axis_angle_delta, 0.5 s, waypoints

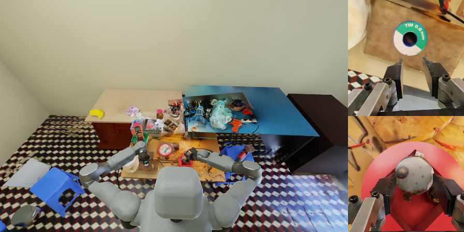R 515 -74 64, 30 41 -86, 80 -60 0, 46. L 434 278 100, 0 0 -100, 38 -92 0, 24. Camera -114 9 1317, 69 2 -72, 4 -100 1

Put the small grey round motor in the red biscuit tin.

right position: 0.2 0.2 -1.2; rotation: -0.81 -0.58 0.10 0.1; gripper: 0.2
left position: 0.0 0.0 0.0; gripper: 2.4
